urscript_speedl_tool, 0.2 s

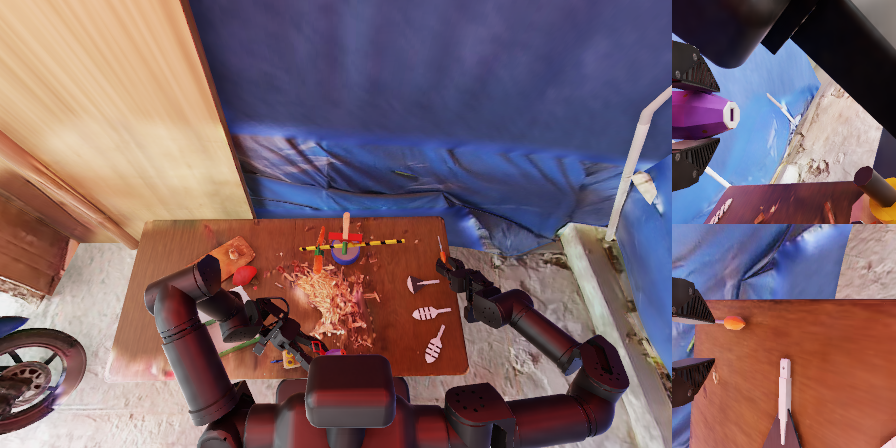R 381 1194 437, -11 71 70, -99 -1 -15, 34. L -47 1106 88, 80 26 -55, 29 63 72, 44. Camera 1268, -1 90 44, 100 1 0

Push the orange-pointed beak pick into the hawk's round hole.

speedl(in_tool([0.003, -0.034, 0.025, 0.09, -0.02, 0.10]), a=5) # right
rq_move(177) # right
speedl(in_tool([0.000, 0.000, 0.000, 0.00, 0.00, 0.00]), a=5) # left
rq_move(255) # left
